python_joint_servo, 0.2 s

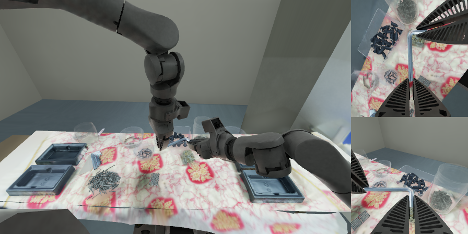R joints -86 -48 -14 -149 79 -57 -43, 223 -45 126, 71 41 -58, 50 -87 -1, 10. L joints -41 21 125 -108 -139 61 31, 185 80 141, 18 10 -98, -85 -49 -20, 9. Base. Camera -233 26 557, 84 -1 -54, -1 -100 0
right.servo_j([-1.506, -0.829, -0.249, -2.592, 1.384, -1.002, -0.746])
right.gripper.move(0.010)
left.servo_j([-0.708, 0.359, 2.180, -1.886, -2.434, 1.065, 0.539])
left.gripper.move(0.009)
base.move(0.000, 0.000, 0.000)

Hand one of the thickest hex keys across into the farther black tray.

right.servo_j([-1.507, -0.829, -0.251, -2.593, 1.384, -1.002, -0.746])
right.gripper.move(0.000)
left.servo_j([-0.708, 0.359, 2.180, -1.888, -2.434, 1.064, 0.539])
left.gripper.move(0.024)
